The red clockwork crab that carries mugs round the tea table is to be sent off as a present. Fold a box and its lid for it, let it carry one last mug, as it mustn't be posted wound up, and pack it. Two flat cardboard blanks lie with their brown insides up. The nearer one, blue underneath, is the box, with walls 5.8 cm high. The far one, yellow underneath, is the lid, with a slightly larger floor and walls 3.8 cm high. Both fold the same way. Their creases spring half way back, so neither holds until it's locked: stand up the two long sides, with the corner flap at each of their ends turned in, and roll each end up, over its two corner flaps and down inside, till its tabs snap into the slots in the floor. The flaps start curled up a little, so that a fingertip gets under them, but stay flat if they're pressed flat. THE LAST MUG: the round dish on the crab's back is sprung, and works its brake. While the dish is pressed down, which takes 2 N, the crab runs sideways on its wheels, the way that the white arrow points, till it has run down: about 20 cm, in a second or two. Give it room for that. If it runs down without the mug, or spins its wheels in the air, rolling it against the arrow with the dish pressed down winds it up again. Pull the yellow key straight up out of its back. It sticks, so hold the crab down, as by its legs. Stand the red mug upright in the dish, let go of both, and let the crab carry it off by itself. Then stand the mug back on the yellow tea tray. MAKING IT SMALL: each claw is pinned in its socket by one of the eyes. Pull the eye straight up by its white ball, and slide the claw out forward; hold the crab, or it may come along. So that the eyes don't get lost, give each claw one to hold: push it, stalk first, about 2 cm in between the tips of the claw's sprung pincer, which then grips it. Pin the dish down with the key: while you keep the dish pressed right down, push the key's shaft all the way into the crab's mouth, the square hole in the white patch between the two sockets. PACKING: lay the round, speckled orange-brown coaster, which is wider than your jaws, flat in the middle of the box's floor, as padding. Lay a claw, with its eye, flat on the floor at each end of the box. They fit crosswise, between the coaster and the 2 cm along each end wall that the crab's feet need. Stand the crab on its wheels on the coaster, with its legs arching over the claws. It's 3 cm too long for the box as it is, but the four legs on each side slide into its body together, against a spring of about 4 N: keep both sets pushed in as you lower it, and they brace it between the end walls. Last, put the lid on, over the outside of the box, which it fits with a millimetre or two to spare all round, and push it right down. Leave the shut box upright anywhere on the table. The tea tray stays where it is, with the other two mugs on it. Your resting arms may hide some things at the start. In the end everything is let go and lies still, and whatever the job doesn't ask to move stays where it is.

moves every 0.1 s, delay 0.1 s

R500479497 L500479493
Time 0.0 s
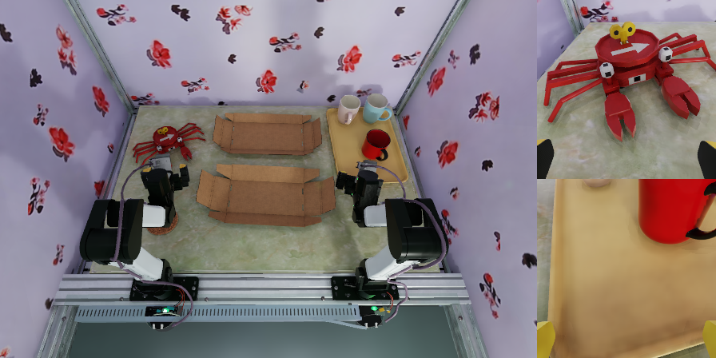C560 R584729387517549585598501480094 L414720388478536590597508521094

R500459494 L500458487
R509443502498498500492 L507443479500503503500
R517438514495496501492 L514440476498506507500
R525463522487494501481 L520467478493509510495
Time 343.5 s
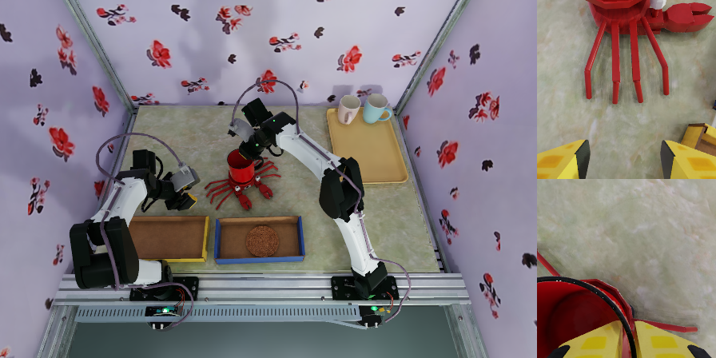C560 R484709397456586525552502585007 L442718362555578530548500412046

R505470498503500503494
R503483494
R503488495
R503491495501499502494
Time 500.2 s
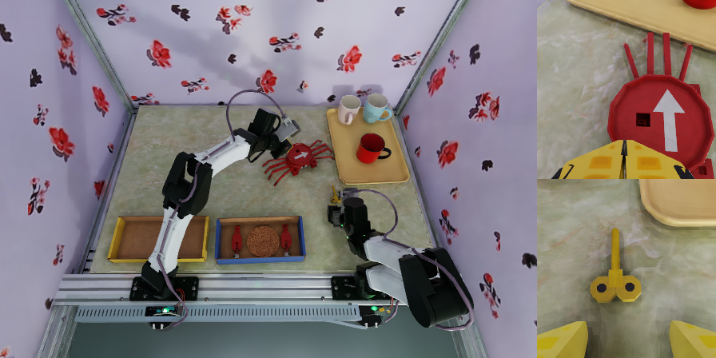C560 R567737361498563578600498504052 L523716412566564539549502413000

R495487508506497503500 L510521492496504500500
R495487508506497503500 L510521492496504500500
R496487508506498503500 L510521492496504500500
R496487508506498502500 L510521492496504500500
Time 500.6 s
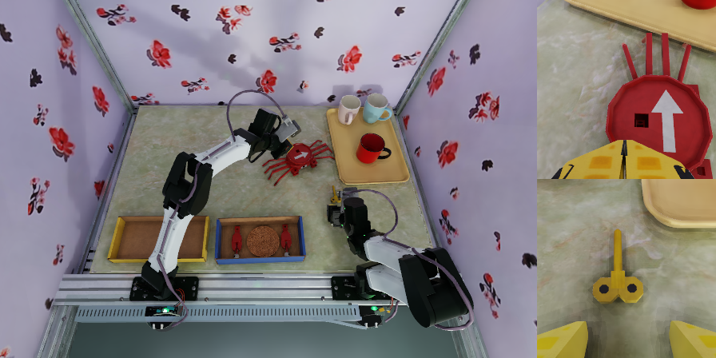C560 R567737361497563578600498505052 L523716412566564539549502413000

R496487508506498502500 L510521492496504500500
R496487508506498502500 L508519492496504500500
R496487508506498502500 L506511494497503500500
R496487508506498502500 L503502497
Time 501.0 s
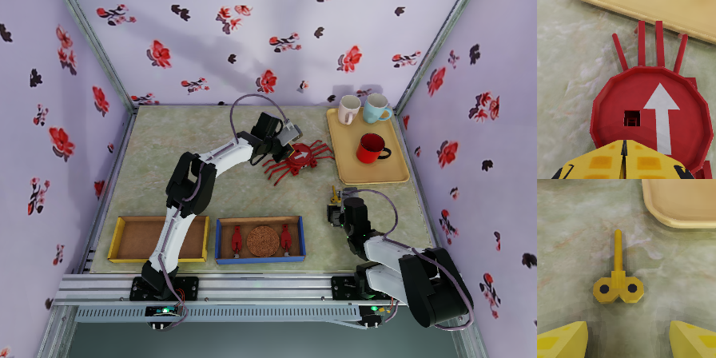C560 R567737361497563578600498505052 L525722410566566535547499412000

R497488507505498502500 L501498499
R498490506504499502500 L501498499
R498492504503499502500
R498494504503499502500
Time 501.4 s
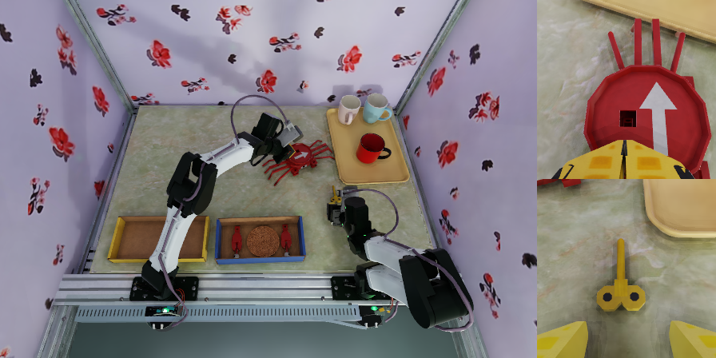C560 R566735362496561579600499506052 L526722410567566534547499412000

R498494503
R499495503
R499496502
R500497501
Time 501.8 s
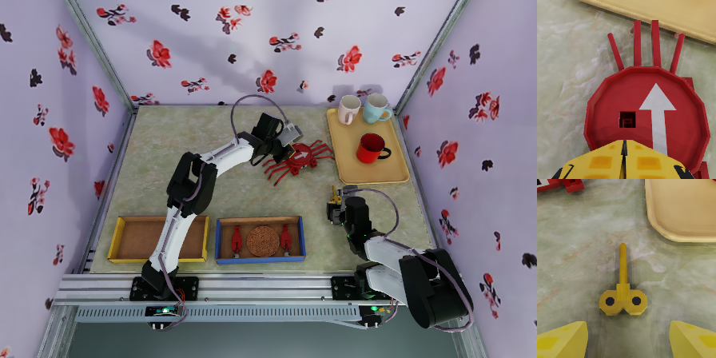C560 R566735363495560580600500507052 L526722410567566534547499411000

R500497501
R500497501
R500497501
R500497501
R500497501
R500497501
R500497501
R499497501
hold
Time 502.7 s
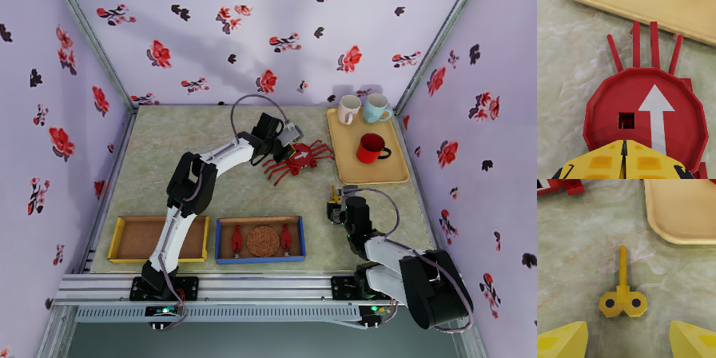C560 R566734363494559581600500507052 L526722410567566534546498411000

hold
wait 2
R499504504 L499507500
R498508508 L499513500
R497512511 L500516500
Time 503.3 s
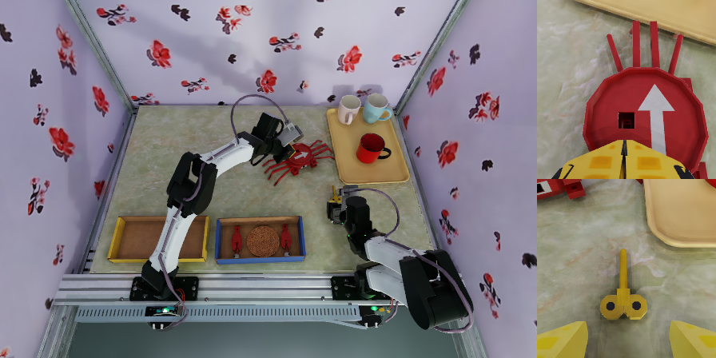C560 R566734364494558581600500507052 L526722410567566534546498411000

R497512512 L500518500
R497503512 L499518500
R497500513503500501500 L499518499
R497499513503500501500 L499517499
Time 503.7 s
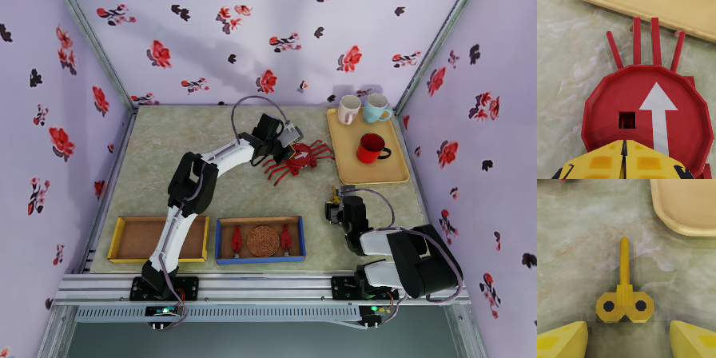C560 R565739365494560580600500507052 L526723410567566534546499411000

R497503512 L498519499
R498502512 L498520498
R499502508 L498523497
R500502505 L497524497
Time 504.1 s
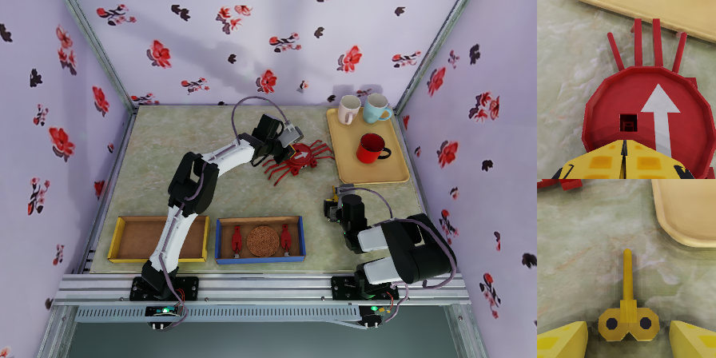C560 R565739368494558581600500507052 L526724411568565534546499411000

R500503504 L498522497
R500503503499501499491 L497521497
R500503503499501499491 L497521496
R500503503499501499482 L496521496
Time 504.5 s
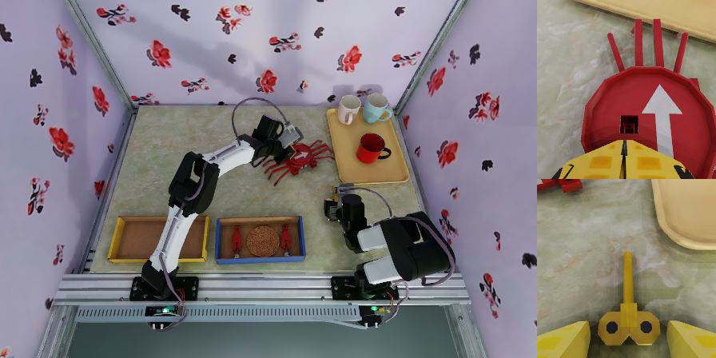C560 R565739368494558581600500507046 L527724411568564535546499411000

R500503503499501500482 L496522496
R500503503499501500482 L496521496
R500503503498501500482 L496521496
R500503502498501499491 L496522496
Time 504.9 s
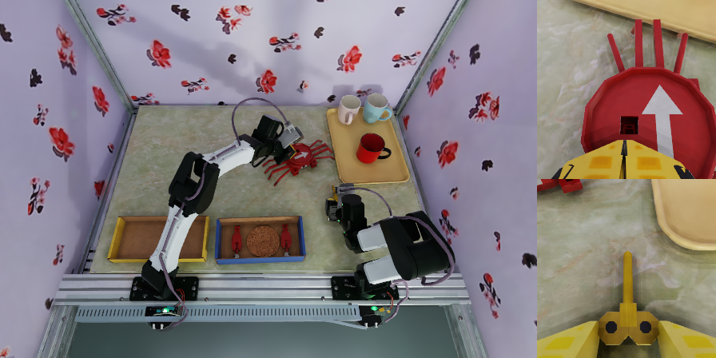C560 R565739368494558581600500507037 L527724411568564535546499411000

R500503502499501499491 L496521496
R501503502498501499491 L496521496
R501503503 L496521496
R501503502 L496521496
R500503502 L496521496
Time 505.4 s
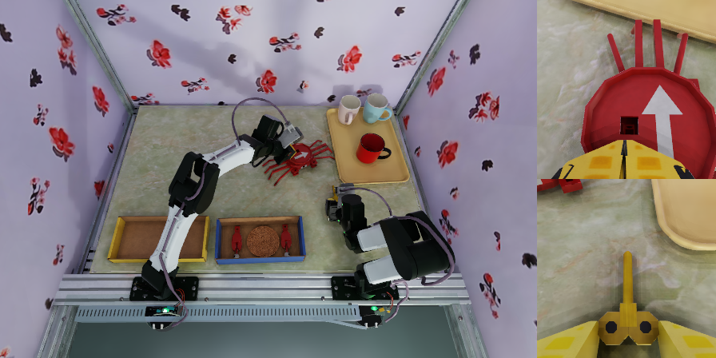C560 R565739368494558581600500507037 L527724411568564535546500411000

R500503502 L496520496
R500503502 L496517496
R500503502 L496511497
R500503502 L497507497
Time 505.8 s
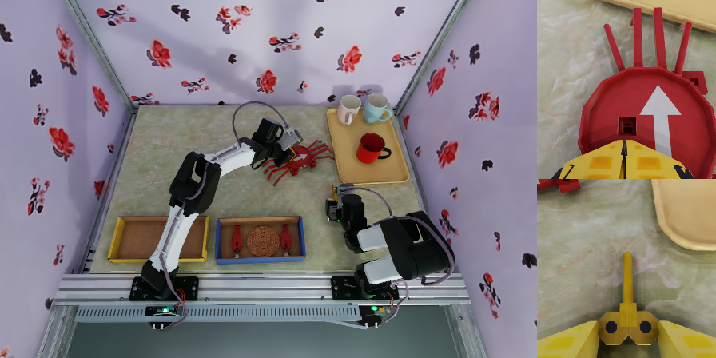C560 R565739368494558582600500507037 L527728411568564535546499411000

R501503502 L497507497
R501505500 L496507497
R501505500 L496507497
R501505500 L497507497
R502505500 L496507497
R501505500 L496507497
R500505499 L496507497
R500505499 L496507497
R501505500 L496507497
R502487500 L496507497
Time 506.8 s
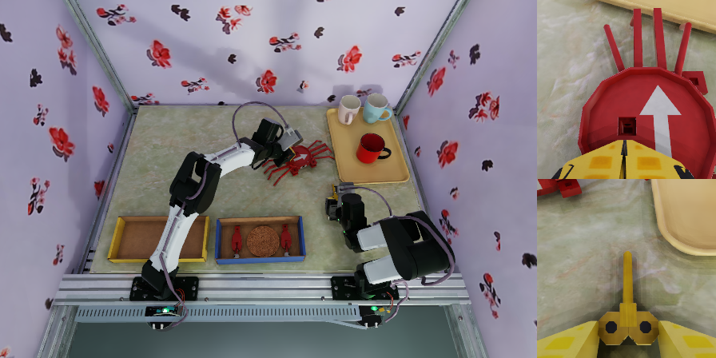C560 R564738369494557582600501507037 L527728411569564535546500411000

R501470499 L496507497
R493461503499495500490 L496507497
R486468503496489499490 L496507497
R480498500490483496490 L496507497
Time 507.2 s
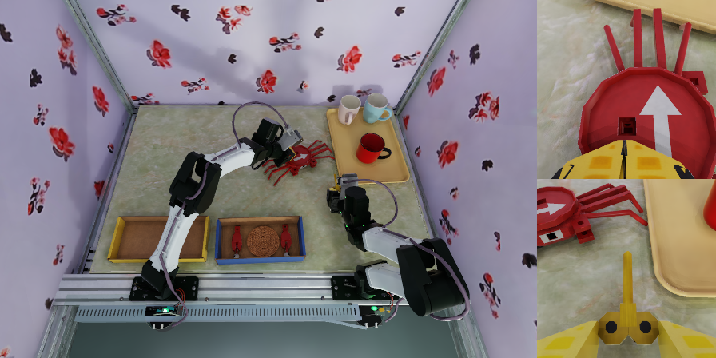C560 R562723373490549586599502510037 L527728411569564535546500411000

R474513499489478496490 L496507497
R471514502492476497490 L496507497
R468511507494475498490 L496507497
R470511511497478499490 L496507497
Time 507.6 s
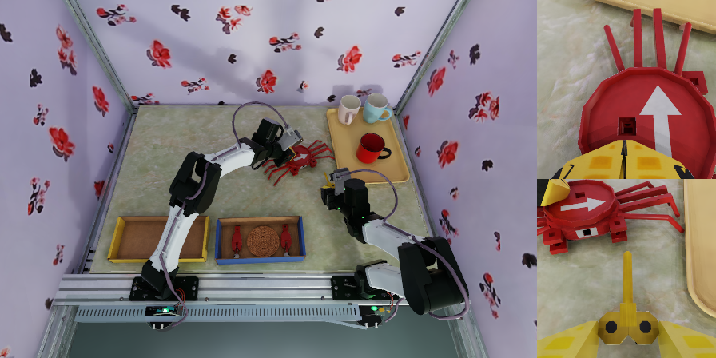C560 R556725373477556579596500527037 L527728411569564535546500411000

R474512513499483500490 L497506497
R480513512501487500490 L497505497
R484508513503491501490 L497505497
R487501516505494501490 L497505498
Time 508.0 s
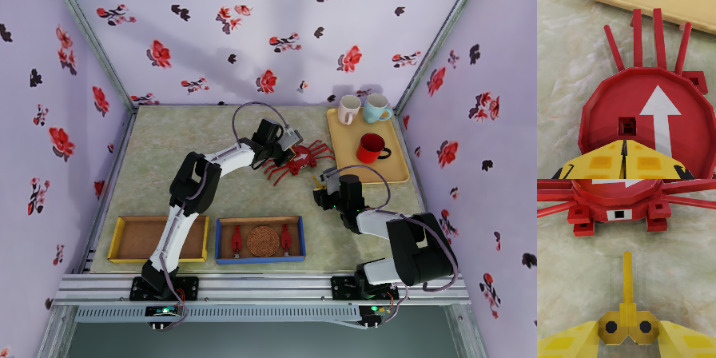C560 R550733375466562571591501542037 L527728411569564535546500411000

R488497517505496502490 L497505497
R490496515505497502490 L497505497
R491496514504498502490 L497505497
R491497513503498501490 L497505497
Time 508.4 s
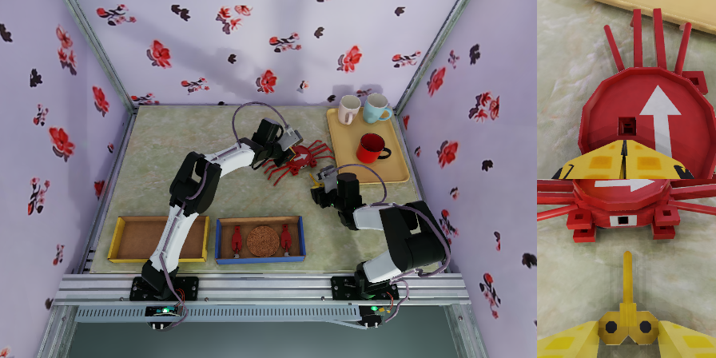C560 R548733378465560572590501543037 L527728411569564535546500411000

R490497514502498501490 L497505497
R490498512 L497505497
R492499508 L497505497
R493500505 L497505497
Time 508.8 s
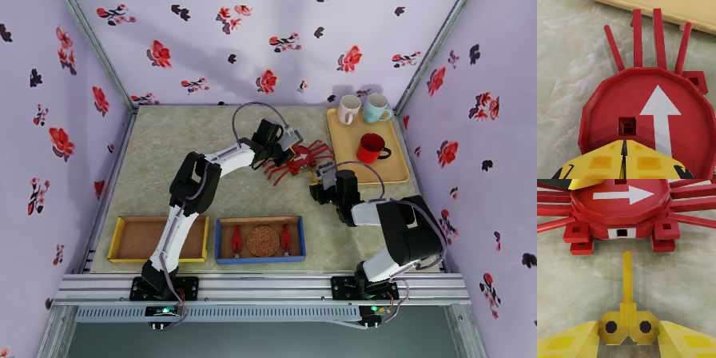C560 R547733381464559573590500544037 L527728411569564535546500411000

R494499504 L497505497
R494499504 L497505497
R494499504 L497505497
R494499504 L497505497
R494499504 L497505497
R494500504 L497505497
R494499503 L497505497
R494500503 L497505497
R494499503 L497505497
R494499503 L497505497
R494499503 L497505497
R494499503 L497505497
R495500503 L497505497
R496500503 L497505497
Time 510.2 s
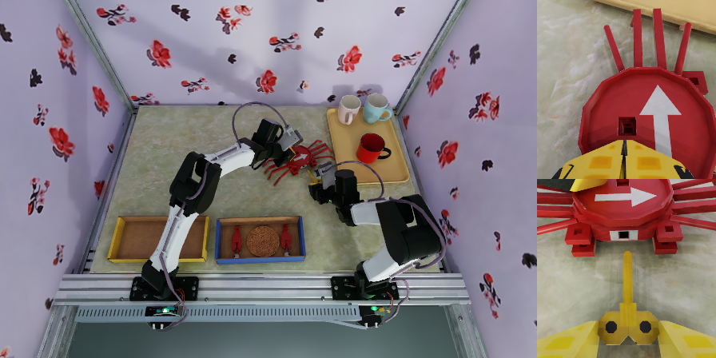C560 R547733382464558573590500544037 L527728411569563535546500411000

R497500502 L497505497
R498499502 L497505497
R498499502 L497505497
R498499502 L497505497
R498500502 L497505497
R498500501 L497505497
R498500501 L497505497
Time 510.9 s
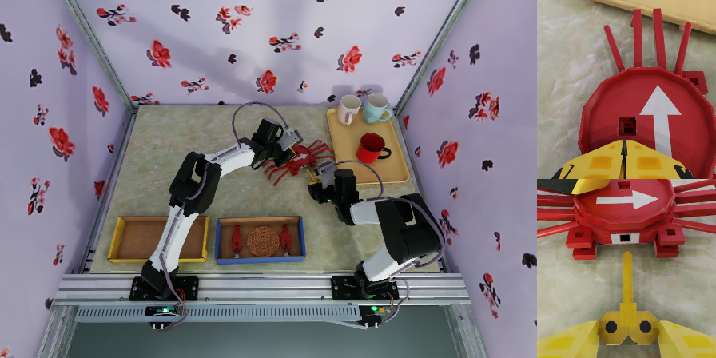C560 R546733382464558573590500544037 L527728411569563535546500411000

L497505498
L497505498
L497505497
L497505497
L497505497
L497505498
L497505497
L497505497
L497505498
L497505498
R499502502 L497505497
R498503504 L497505497
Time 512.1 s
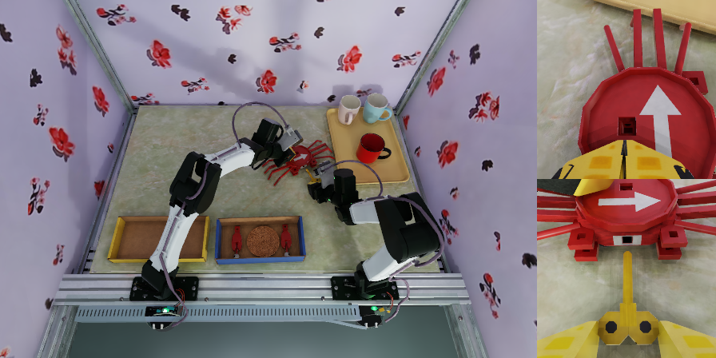C560 R546733383463558573589501545037 L527728411569563535546500411000

R498503504 L497505497
R498502505 L497505497
R497501506 L497505497
R497501507 L497505497
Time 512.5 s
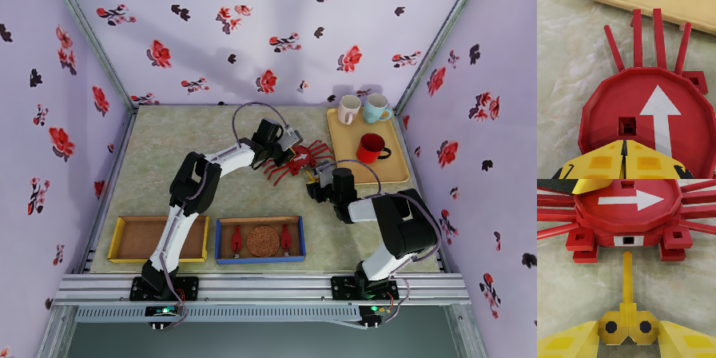C560 R545734384463558572589501546037 L527728411569563535546500411000

R497500508 L497505497
R499500505 L497505497
R500500503 L497505498
L497505497
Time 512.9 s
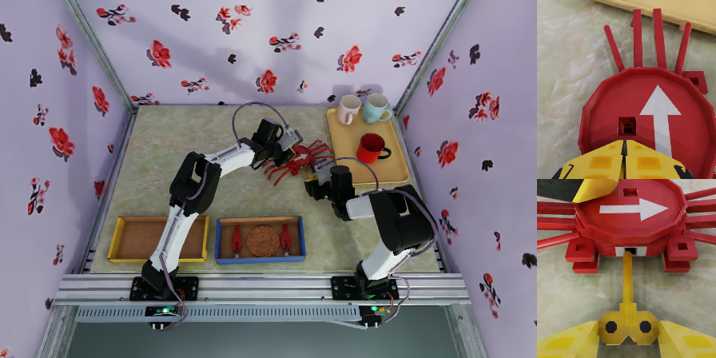C560 R543734386462558572589501546037 L527728411569563535546500411000

R502501500 L497505497
R503501500 L497505497
R503501500 L497505497
R503501500 L497505497
R503501500 L497505497
R503501500 L497505497
R503501500 L497505497
R502501500 L497505497
R502501500 L497505498
R502501500 L497505497
R504502501 L497505497
R505502501 L497505497
R504502501 L497505497
R503502501 L497505497
R503502501 L497505497
R503502501 L497505497
R503501501 L497505497
R503501501 L497505497
R503501501 L497505497
R503501501 L497505498
R503501501 L497505497
R503501501 L497505497
R503501501 L497505498
R502501501 L497505497
R502500501 L497505497
L497505497
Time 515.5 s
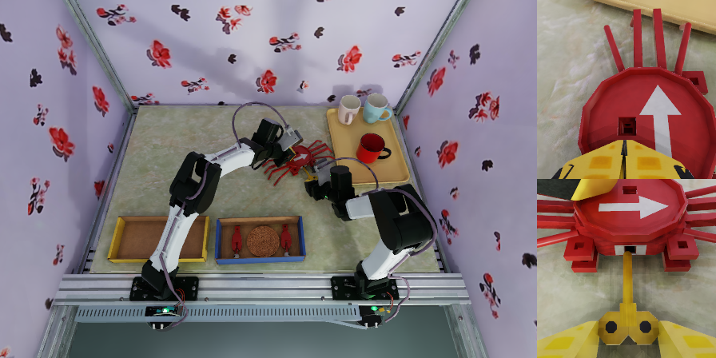C560 R544734386462558572589501546037 L527728411569563535546500411000

L497505497
L497505498
R502500501 L497505497
R503499502 L497505497
R503499501 L497505498
L497505497
R498499503 L497505497
R496499505 L497505497
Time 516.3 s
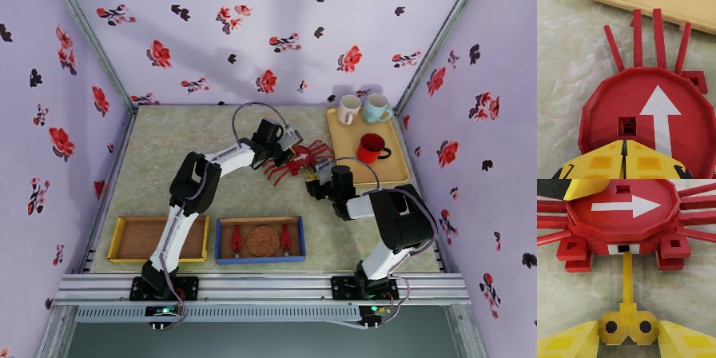C560 R545734386463558573589501545037 L527728411569563535546500411000

R496499507 L497505497
R495500507 L497505498
R495499508 L497505497
R495499507 L497505497
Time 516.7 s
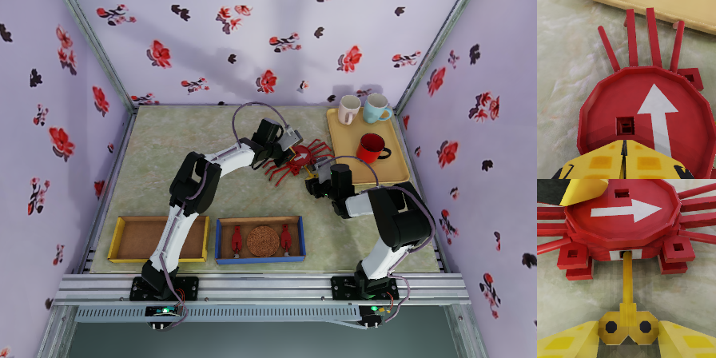C560 R544734388463558573589501545037 L527728411569563535546500411000

R496499504 L497505498
R496499501 L497505498
R497500500 L497505498
R497499501 L497505497
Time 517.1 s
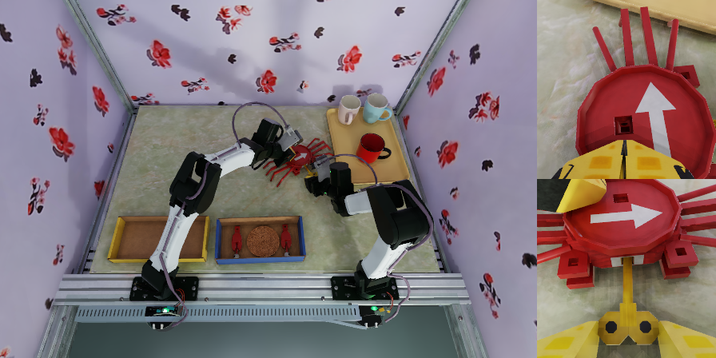C560 R544734390463558573589501545037 L527728411569563535546500411000

R498499501 L497505498
R497499501 L497505498
R497499500 L497505498
R497499500 L497505498
R498499501 L497505498
R498499501 L497505498
R497499500 L497505498
R497499500 L497505497
R497499500 L497505497
R497500501 L497505498
R495500501 L497505498
R495499501 L497505498
R494499501 L498505497
R493499503 L498505497
R492499506 L497505497
R492499506 L497505498
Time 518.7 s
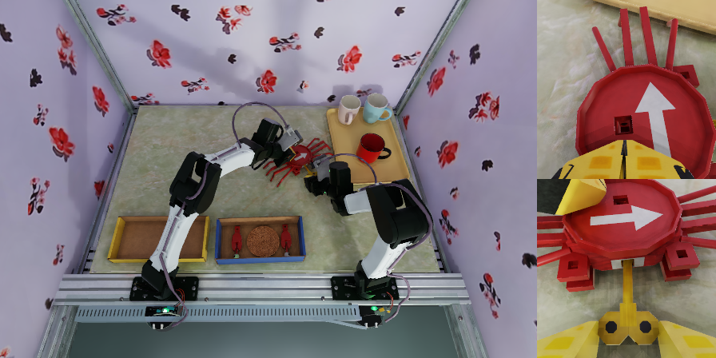C560 R543734391463557573589501545037 L527728411569563535546500411000

R492499507 L497505498
R491499508 L497505498
R490499509 L498505497
R491498507 L498505497
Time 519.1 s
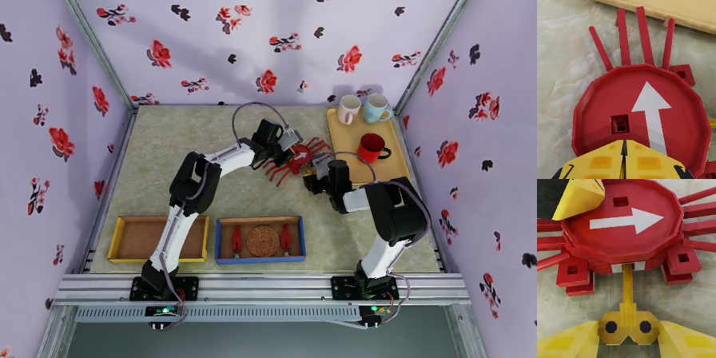C560 R543734392463558573589501545037 L527728411569564535546500411000

R492498504 L498505497
R493498503 L498505498
R493498503 L498505497
R493498503 L498505497
R493498503 L498505497
R493498503 L498505497
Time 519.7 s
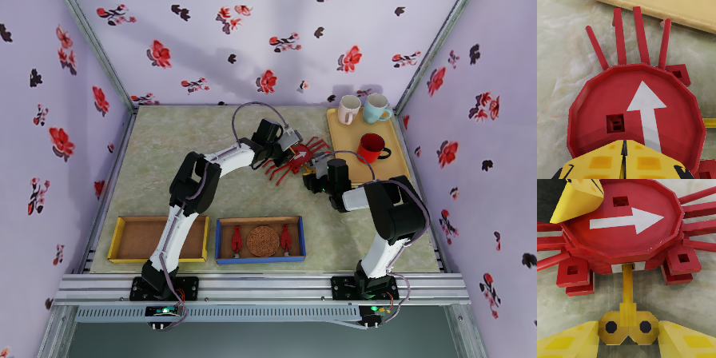C560 R542735393463558573589501545037 L527728411569564535546500411000

R493498503 L498505497
R495498501 L499505497
R496498501 L500505496
R496498501 L500505496
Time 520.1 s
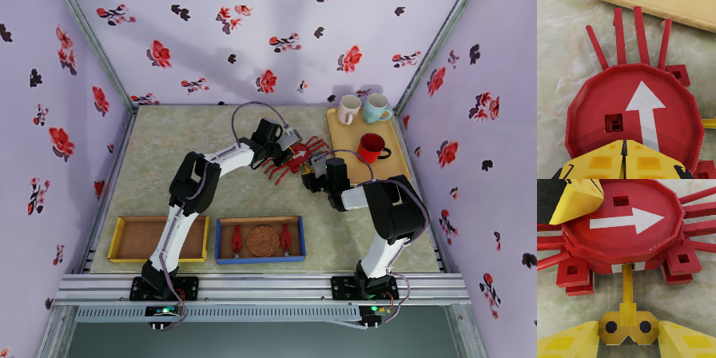C560 R542734393463558572589500545037 L526728411568564535546500411000

R496498501 L500505496
R496498501 L500505496
R496499500 L500505496
R496498501 L500505496
R496498501 L500505496
R496498501 L500505496
R496498501 L500505496
R497498501 L500505496
R497499501 L500505496
R498499501 L500505496
R498499501 L500505496
R498499500 L501505496
R498498500 L501505495
R498499500 L501505496
R498499500 L500505496
R498499500 L501505496
R498499500 L501505495
R498499500 L501505496
R498498501500498500490 L500508497499500501500
R499498501499496499490 L500511498
R500497501498495499490 L501511498
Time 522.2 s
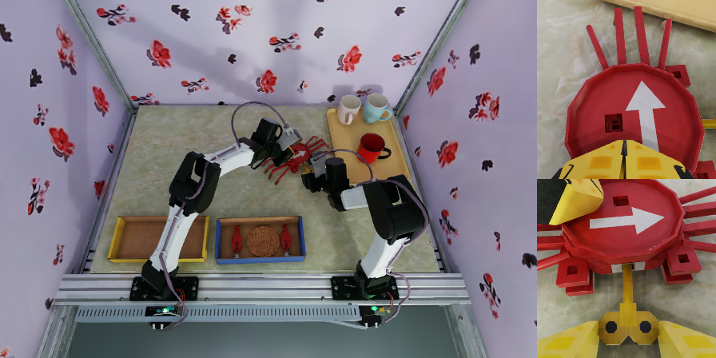C560 R541734394464559572589500545037 L526728412568564536546500411000

R501497501497493498490 L501510498
R502497500497492498490 L501510497
R501497499497490498490 L501510497
R501497497498492499490 L501510497
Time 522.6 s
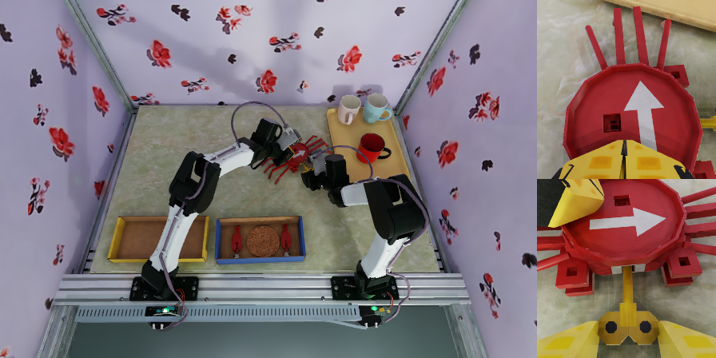C560 R541734395463561570588500547037 L526728412568564536547500411000

R501498496499493499490 L501510497
R499498499500494500490 L501510497
R497498502500495500490 L501510497
R495498504500495500490 L501510497
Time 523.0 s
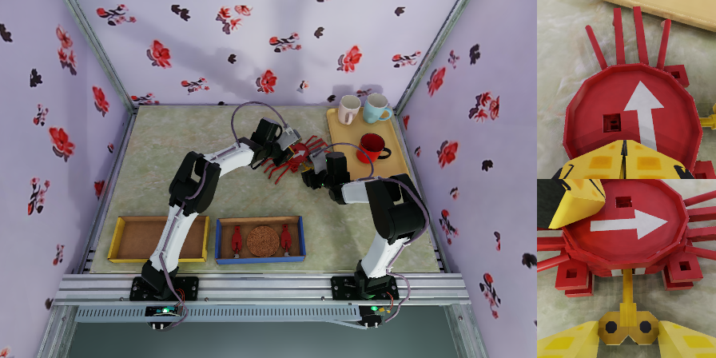C560 R541734396461563568587500549037 L526728412568564536547500411000

R495498505500495500490 L501510497
R497498505500496500490 L501510497
R496498507501496500490 L502511496
R495498507501496500490 L502510496
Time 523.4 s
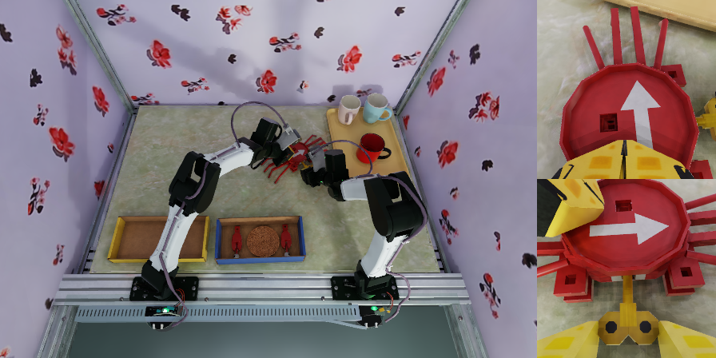C560 R540734397461563567587501550037 L526728412568563536547501412000

R495499506501497500490 L502511496
R496498504501497500490 L502510495
R497498502 L503511494
R498498501 L503511494
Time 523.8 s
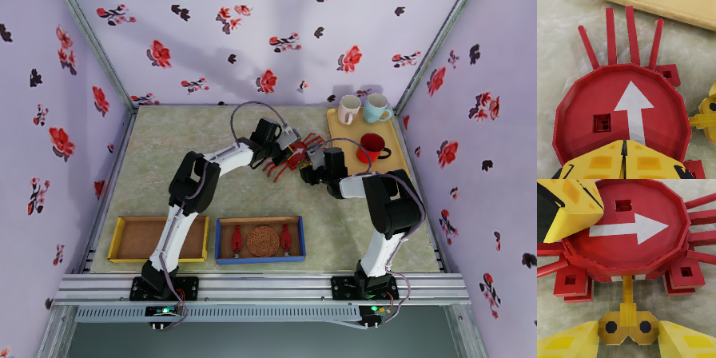C560 R539734399460563567586500551037 L525728413568563537547501412000

R498498501 L503510494
R498498501 L503510494
R498499501 L504511493
R498499501 L503510494
R498499501 L503510494
R498498501 L504510494
R498499501 L504510493
R498498501 L504510493
R498499501 L504510493
R498498500 L504510493
R499498501501497500490 L502513497499501500500
R500498501500496500490 L500515501
R500498501500495500490 L500515500
R501498501500494500490 L501515500
R501498500500495501490 L501515499
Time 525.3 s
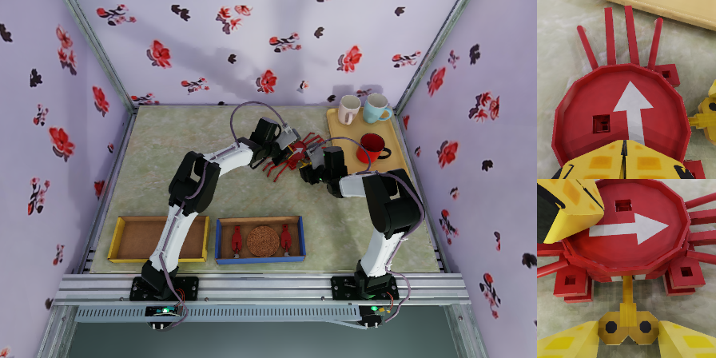C560 R539734399460563566586500552037 L525728413568563538548501412000

R501498499500496501490 L501515499
R500499498500496501490 L501515499
R501498499501497501490 L501515499
R499498501501497501490 L501515499
R497498503500497501490 L501515499
R496498506500497501490 L501515499
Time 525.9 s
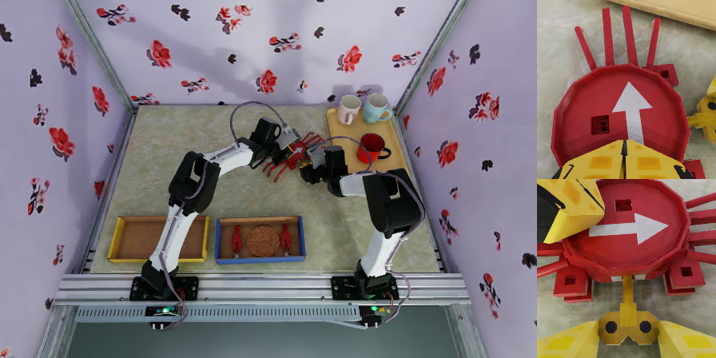C560 R539734400459563566585500553037 L525728413568563538548501412000

R495498507501497501490 L502515498
R496499505 L503515496
R496498505 L504515494498502501500
R494498506 L504515494497502501500
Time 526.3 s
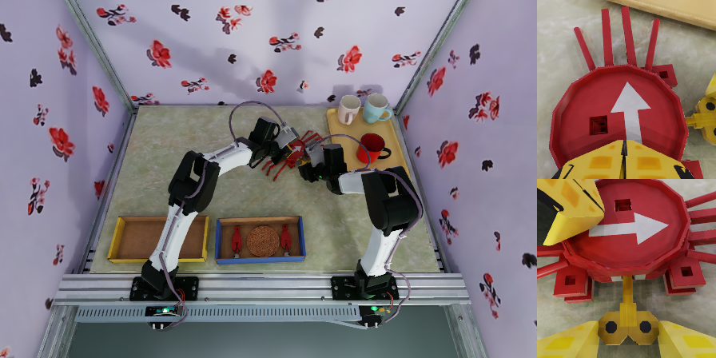C560 R538734402459563565585500553037 L524728415568562539549502413000

R493498508 L504515493497502501500
R493498508 L504515493497502501500
R494498506 L504516492497502502500
R495498503 L504516491496502502500
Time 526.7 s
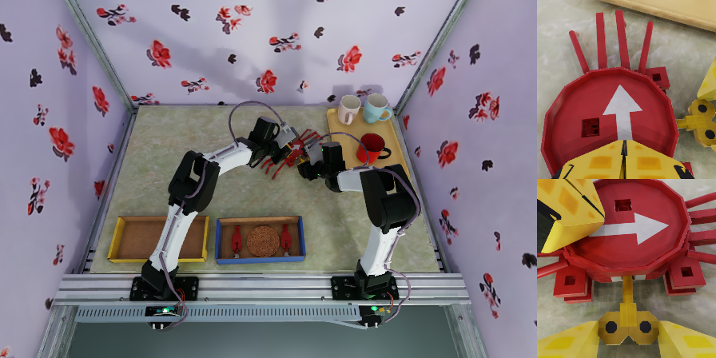C560 R537734404458563565584500554037 L524727415568561540549502413000

R496498502 L504516491496502502500
R497498502 L504516490496503502500
R497498502 L504516490496503502500
R497498502 L504516490496502502500
R497498502 L504516491496502502500
R497498502 L504516491496502502500
R497497502 L504516490496503502500
R497498501 L504516490496503502500
R497497502 L504517490496503502500
R497497502 L504517490496502502500
R497498502 L504516490496502502500
R497498502 L504517490496503502500
R498498501 L503505493496501502500
R499498501501497500490 L502493496497500502500
R499498501 L502493496497500502500
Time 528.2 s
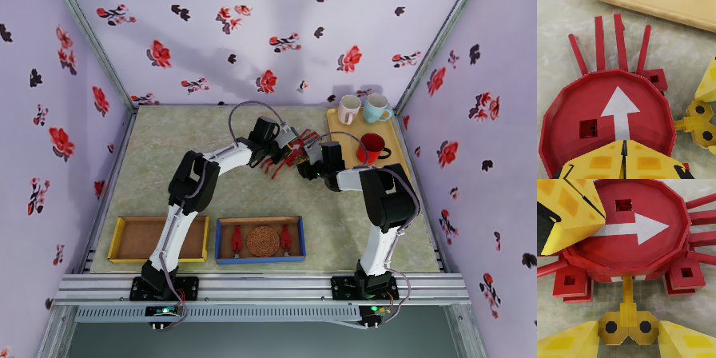C560 R537734404458563565584501554037 L524727415568561540549502413000

R500499501 L501485500497499501500
L502478503498498500500
R502499501 L502474505
R504499501501498499490 L503475512501497499500
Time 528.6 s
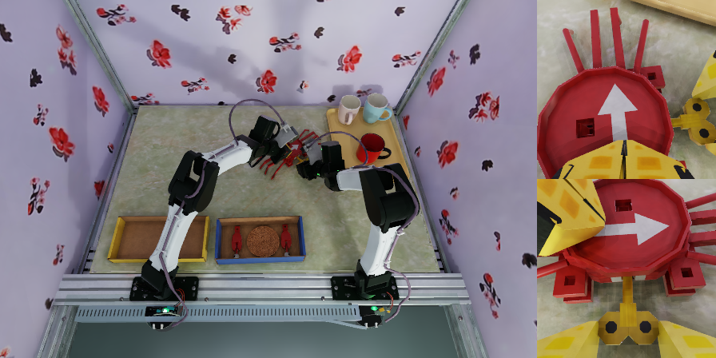C560 R536734404456563564583501556037 L523727414566566537550500413000

R506499501 L505476518503497498500
R507499501501498499490 L505476522504497497500
R506500501 L505476522506498496500
R505500500 L505476522506498496500
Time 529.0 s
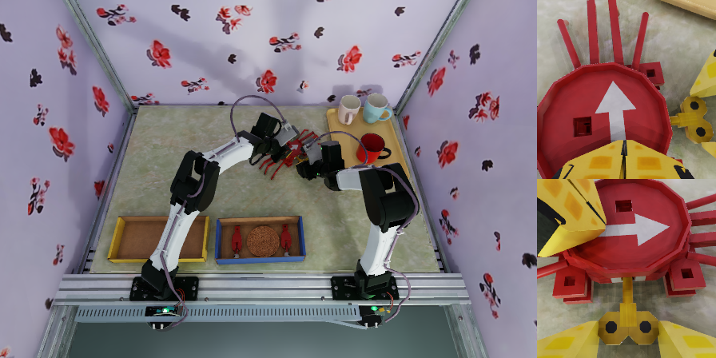C560 R536734404456563563583501556037 L523728414563570534550496414000

R504500499 L505476523507498495500
R504499498 L505476525507497495500
R504499497 L503477526507497495500
R504500497 L502477526507497495500
